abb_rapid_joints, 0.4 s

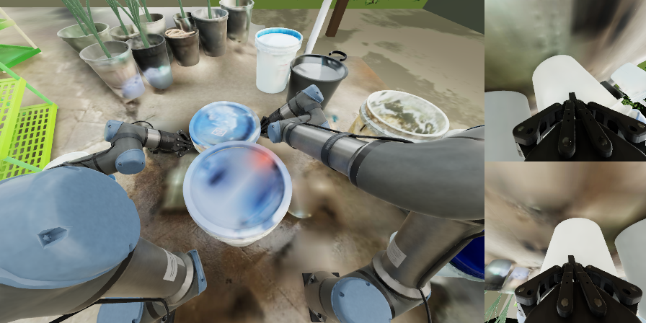R joints -73 -115 -97 -41 128 108, 633 -76 193, 5 66 -75, -99 -4 -11, 0. L joints -64 -96 -120 -52 42 -57, 566 217 189, 35 -66 -67, 90 3 43, 0. Camera 76 -1 767, 57 -1 -82, -1 -100 0
T_ROB_R: MoveAbsJ [-73.0,-114.6,-96.7,-40.7,127.7,107.9], vmax, fine, tool0;
T_ROB_R: g_MoveTo 0.0;
T_ROB_L: MoveAbsJ [-63.6,-96.4,-119.8,-52.3,42.4,-57.2], vmax, fine, tool0;
T_ROB_L: g_MoveTo 0.2;

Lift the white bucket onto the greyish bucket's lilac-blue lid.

T_ROB_R: MoveAbsJ [-73.0,-114.3,-96.5,-40.8,127.7,108.0], vmax, fine, tool0;
T_ROB_L: MoveAbsJ [-63.8,-96.1,-119.7,-52.5,42.4,-57.3], vmax, fine, tool0;
T_ROB_L: g_MoveTo 0.0;
